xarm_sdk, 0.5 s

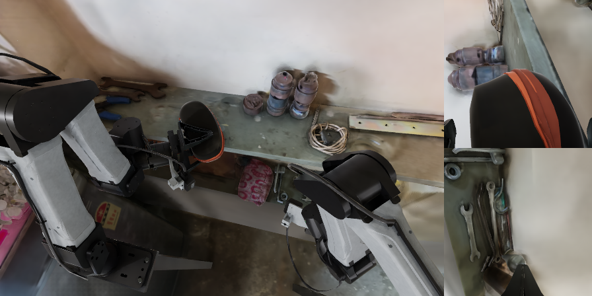R 272 -158 267, 73 6 -68, 68 -4 73, 0. L 302 163 482, 49 -84 -25, -15 20 -97, 98. Camera 57 -1 1013, 41 20 -89, 23 -97 -11
right.set_servo_cartesian([272.3, -157.7, 267.1, 132.9, -4.2, 90.7])
right.set_gripper_position(0)
left.set_servo_cartesian([302.2, 163.4, 482.2, -104.4, -1.9, -149.4])
left.set_gripper_position(845)

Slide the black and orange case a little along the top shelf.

right.set_servo_cartesian([272.2, -157.7, 267.0, 132.9, -4.2, 90.7])
left.set_servo_cartesian([301.6, 162.8, 484.2, -103.8, -1.8, -149.7])
left.set_gripper_position(850)
